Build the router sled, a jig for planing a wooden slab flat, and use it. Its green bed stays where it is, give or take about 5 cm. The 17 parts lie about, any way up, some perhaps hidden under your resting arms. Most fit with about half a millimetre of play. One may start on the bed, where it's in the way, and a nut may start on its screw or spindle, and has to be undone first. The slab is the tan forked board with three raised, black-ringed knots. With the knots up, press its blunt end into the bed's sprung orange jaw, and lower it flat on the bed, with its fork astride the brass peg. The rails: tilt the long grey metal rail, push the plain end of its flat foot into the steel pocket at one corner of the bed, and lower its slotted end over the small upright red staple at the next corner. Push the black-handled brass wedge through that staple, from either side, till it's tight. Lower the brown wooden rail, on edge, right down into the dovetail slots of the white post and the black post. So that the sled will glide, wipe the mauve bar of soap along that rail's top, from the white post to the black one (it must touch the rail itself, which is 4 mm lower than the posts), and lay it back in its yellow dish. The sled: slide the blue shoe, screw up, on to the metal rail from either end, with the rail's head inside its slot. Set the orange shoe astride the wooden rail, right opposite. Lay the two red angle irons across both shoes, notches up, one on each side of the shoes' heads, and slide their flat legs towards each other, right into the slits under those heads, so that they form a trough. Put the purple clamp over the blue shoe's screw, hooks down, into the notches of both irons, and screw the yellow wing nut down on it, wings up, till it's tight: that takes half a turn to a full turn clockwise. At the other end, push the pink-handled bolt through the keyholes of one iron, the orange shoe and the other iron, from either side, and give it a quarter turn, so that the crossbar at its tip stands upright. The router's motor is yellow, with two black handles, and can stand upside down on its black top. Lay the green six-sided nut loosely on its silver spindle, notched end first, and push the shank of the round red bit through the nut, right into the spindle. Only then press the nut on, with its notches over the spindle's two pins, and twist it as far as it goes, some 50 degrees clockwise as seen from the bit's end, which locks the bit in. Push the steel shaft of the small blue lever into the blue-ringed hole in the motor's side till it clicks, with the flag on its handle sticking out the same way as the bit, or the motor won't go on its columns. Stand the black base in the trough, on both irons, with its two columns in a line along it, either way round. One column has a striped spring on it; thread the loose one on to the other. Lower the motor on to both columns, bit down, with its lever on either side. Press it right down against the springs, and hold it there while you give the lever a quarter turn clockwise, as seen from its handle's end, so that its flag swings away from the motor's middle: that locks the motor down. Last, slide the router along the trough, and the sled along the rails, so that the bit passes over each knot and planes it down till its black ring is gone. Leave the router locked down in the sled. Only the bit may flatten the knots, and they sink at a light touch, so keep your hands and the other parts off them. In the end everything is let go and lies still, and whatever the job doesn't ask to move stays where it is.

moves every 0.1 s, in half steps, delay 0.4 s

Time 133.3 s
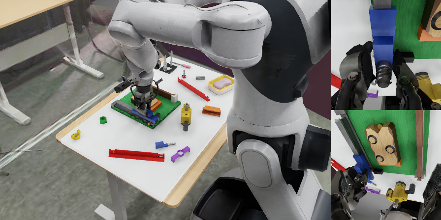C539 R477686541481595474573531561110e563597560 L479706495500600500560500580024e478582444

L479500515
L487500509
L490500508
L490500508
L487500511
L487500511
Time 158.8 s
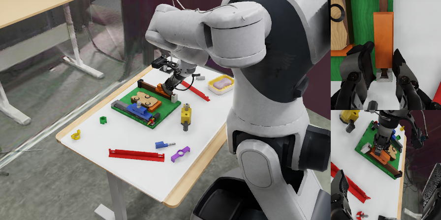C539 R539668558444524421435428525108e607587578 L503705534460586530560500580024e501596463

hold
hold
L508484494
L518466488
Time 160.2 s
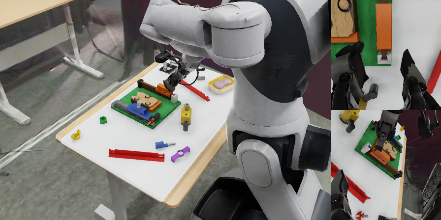C539 R539668558444524421435428525108e607587578 L507696531460586530560500580047e497590462

hold
R502510494511498499460 L475486493504504493540
R503522490520496495460 L450474485505508487540
R501520488522496493460 L423464480505508487540
R500510492513498497476 L450476487504506491531
R500508492513498497488 L452476485504506491519e471450476
R503520490520496495500 L451474481504508485508e466444464
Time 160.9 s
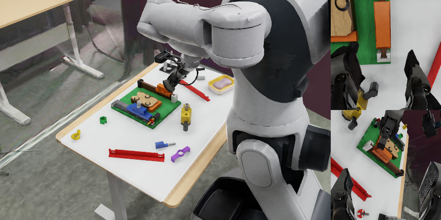C539 R539670557445529422433428520088e607585578 L505695530464587533562496579068e494588461

R501520488522494493500 L423462480505508487500
R501510490514496495500 L448476486504504493500
R501508490513498497500e513490499 L452478485502506492500
R503518488518496494500e513488499 L451474483504510485500
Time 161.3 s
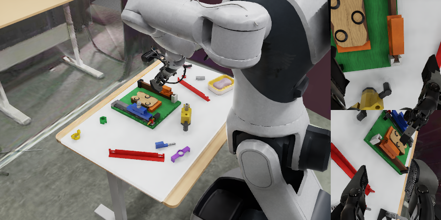C539 R539674556448541425431429510055e608581578 L496690527475589538565487574107e485578454

R500518485520496495500 L423464478506508485500
R498510491513498497500 L448476484504504493500
R501510490514496495500 L448478486504504493500e480492459
R503520490520496495500 L448472484506508485500e478494451
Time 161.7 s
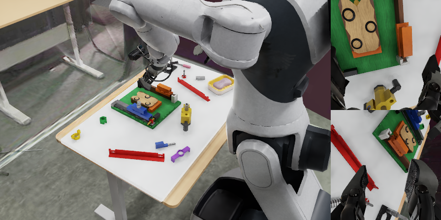C539 R540678554452552430428431498055e609578578 L486685525486590542568478570108e480570446

R502520484522494495500 L423466480506506485500
R504512486514496495500 L449478489504504493500
R501510488514496495500 L447478488504504493500
R501518490520496495500 L448472484506508485500
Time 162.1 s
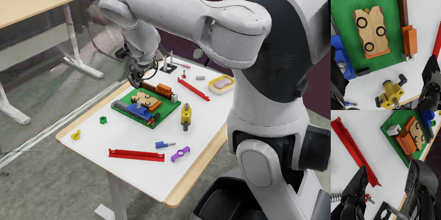C539 R540682553455563437426434489055e610575578 L476679521497589545570469565108e475565438

R502520484520494493500 L419466477506506485500
R504512486512496495500 L448480484504502491500
R504518486518496494500 L475496493
R504532485531494492500 L501504498
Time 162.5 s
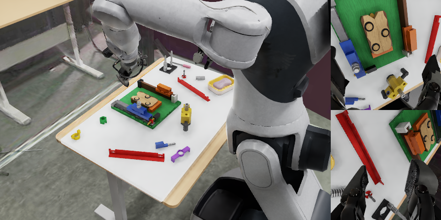C539 R540686552458572445424439478055e609573578 L467674519509587549570460559108e472564431

R505534474534490490500
R505532472534490488500
R507534473534492488500e457506497
R504534470534492490500e452516496
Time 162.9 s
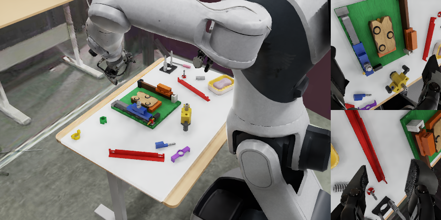C539 R540691550462582456422447468055e606571578 L459670516514585551569455557108e471565428

R504536470532492490500
R506536469532490488500
R503534472530490489500
R503528472523492492500
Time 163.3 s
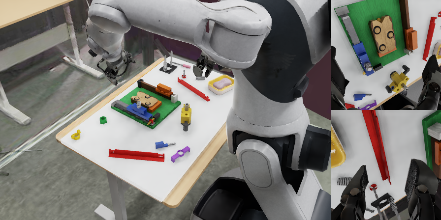C539 R541698548471593478420464453055e597571577 L459671516514585551569455557108e471565428

R504524476520494493500
R505514483512494495500
R502512484507496496500
R500512492511498497500
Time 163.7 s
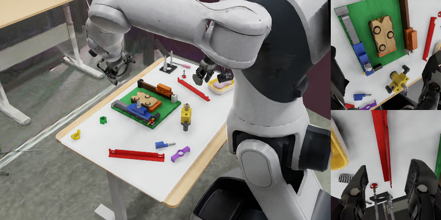C539 R541704545478597500420482443055e586575575 L459671516514585551569455557108e471565428

R501514488511496497500
R504514486511496497500
R503514488512496495500
R501512488509496496500
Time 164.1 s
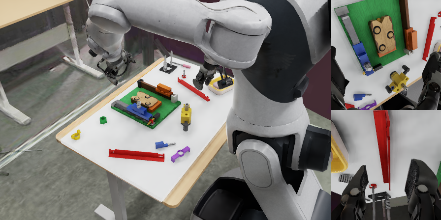C539 R542707543481598509421490439055e579580573 L459671516514585551569455557108e471565428

R498506493
R501502496
hold
hold
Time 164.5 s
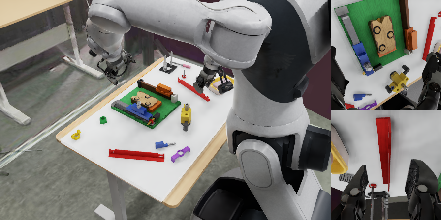C539 R542710542483597517422498437055e575584571 L459671516514585551569455557108e471565428

R488502513500500500472
R475506531500500500472
R464504542500500500482
R466504543
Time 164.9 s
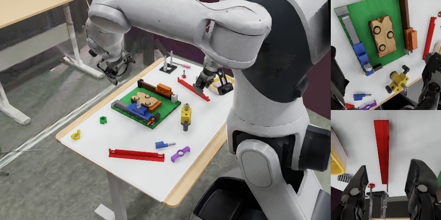C539 R542710541483597518423498437055e574584570 L459671516514585551569455557108e471565428

R476502527
R482506522
R484508521
R484508521
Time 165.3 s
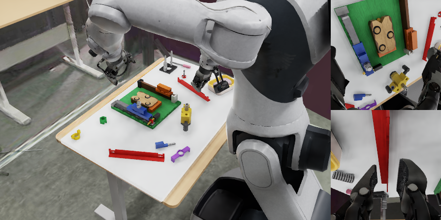C539 R538711546484597517423498437028e573583570 L459671516514585551569455557108e471565428

R493514513
R497518505
R499518502
R500510500
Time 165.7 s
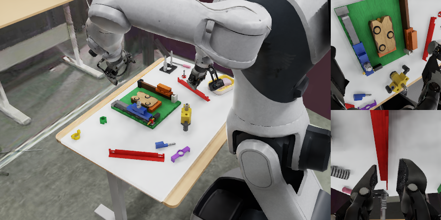C539 R534712551483597518422498437027e572583569 L459671516514585551569455557108e471565428

R500510500
R499512502
R499514502
R500514500
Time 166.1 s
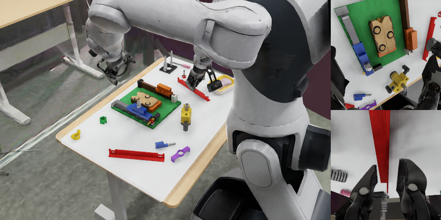C539 R533715553483597518422498437027e571585568 L459671516514585551569455557108e471565428

R501508498500500500472
R501504498500500500472
R501500498500500500484
R501500498
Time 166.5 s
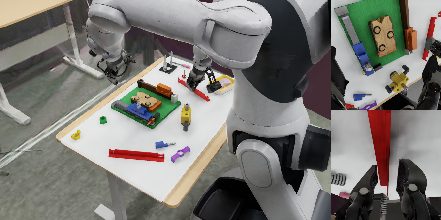C539 R532717553483597518422498437027e571586568 L459671516514585551569455557108e471565428

hold
hold
hold
hold
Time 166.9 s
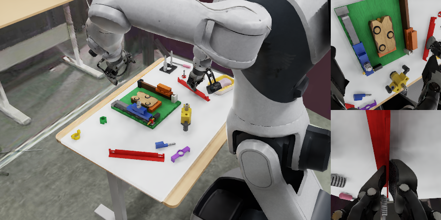C539 R532718553483597518422498437003e571586568 L459671516514585551569455557108e471565428

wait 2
R499472498500498500497
R497442495500494500497
R482436489500480500497
R472448480501468502497
R470456473501462502497
R473460470500460500497
R470462472502462501497
R468462471502462501497
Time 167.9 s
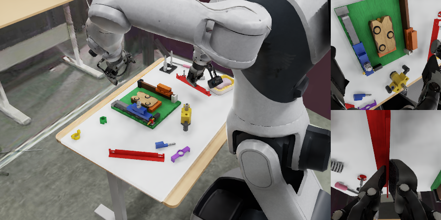C539 R530709550482597516429498430003e571579568 L459671516514585551569455557108e471565428

R469462469502460501497
R468460473501460502497
R470470472501462502497e485468479
R470478472502462501497
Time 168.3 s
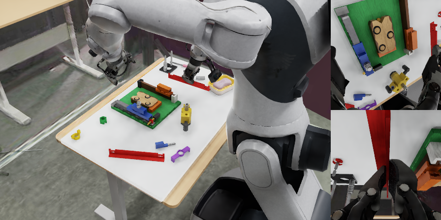C539 R525701544478597510451498413003e566570565 L459671516514585551569455557108e471565428

R471486470500462500497
R466486472501460502497
R470490473502462501497
R470490472502462501497
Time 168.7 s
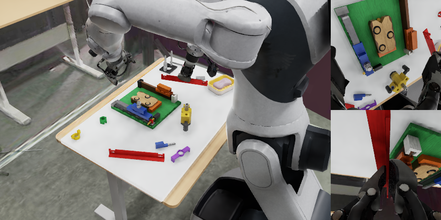C539 R520695537476597504477498403003e562563560 L459671516514585551569455557108e471565428

R468488473502460501497
R470488473502460501497
R468488473503462503497
R470490473501462502497
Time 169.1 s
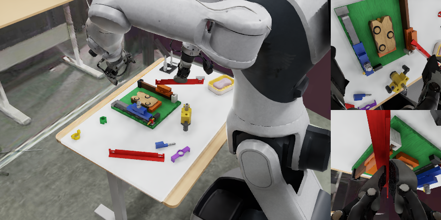C539 R514693530476597497505498400003e557560555 L459671516514585551569455557108e471565428

R470490472502462501497
R468490473502462501497
R468488471501462502497
R466488470501462502497
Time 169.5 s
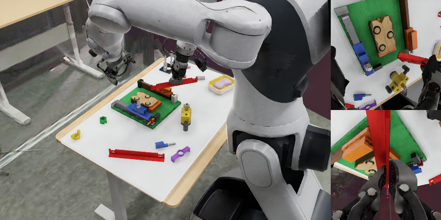C539 R509691523477597490533498405003e553558549 L459671516514585551569455557108e471565428

R467504469502462501497
R466516470501464502497
R481516478500478500497
R488520489500486500497
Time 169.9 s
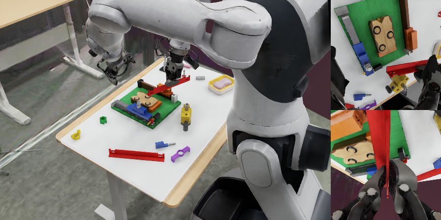C539 R504689517480597484557498418003e549557543 L459671516514585551569455557108e471565428

R491522494500486500497
R492524492500488500497
R492520492500490500497e485514478
R494516492500492500497e488510476
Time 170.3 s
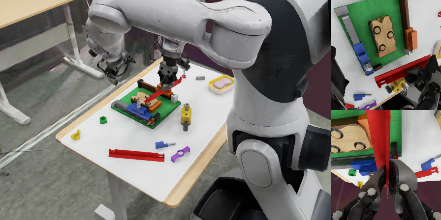C539 R499691512483597481573499431003e546560538 L459671516514585551569455557108e471565428

R495514497502492501497
R495512497502494501497
R495512497500494500497
R495512497500494500497
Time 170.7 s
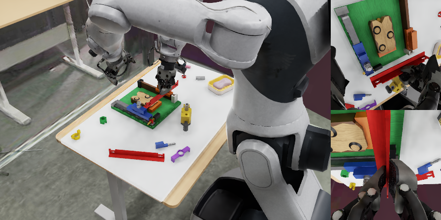C539 R497695510485597479578499437003e543563536 L459671516514585551569455557108e471565428

R496508499
hold
hold
hold
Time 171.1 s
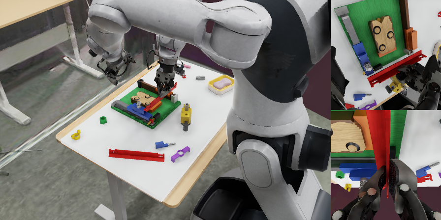C539 R496697509486597479581499441003e542565533 L459671516514585551569455557108e471565428

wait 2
R500506500
R499512502
R499514502
R500508500
R501508498
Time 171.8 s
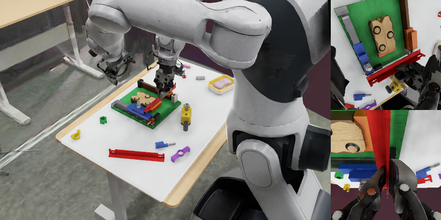C539 R496698509486597479581499442003e542567533 L459671516514585551569455557108e471565428

R500512500
R500514500
R500512500e495508488
R500512500e495508488
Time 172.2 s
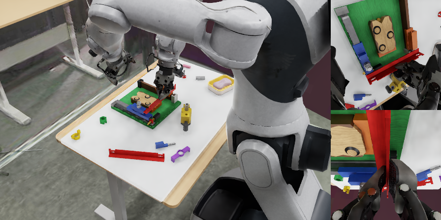C539 R496700509486597479581499442003e541568533 L459671516514585551569455557108e471565428

R499512502
R500514500
R500514500
R502512501
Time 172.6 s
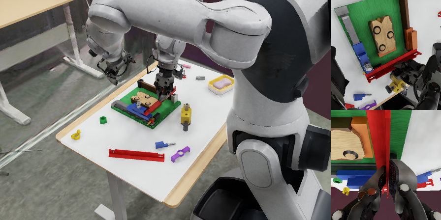C539 R496702509486597479581499442003e541570532 L459671516514585551569455557108e471565428

R500508500
R500504500
R500500500
hold
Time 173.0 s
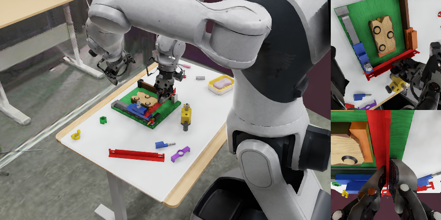C539 R496705509486597479581499442003e540572531 L459671516514585551569455557108e471565428

hold
hold
R500500500500500500524
R500500500500500500524
R500500500500500500518
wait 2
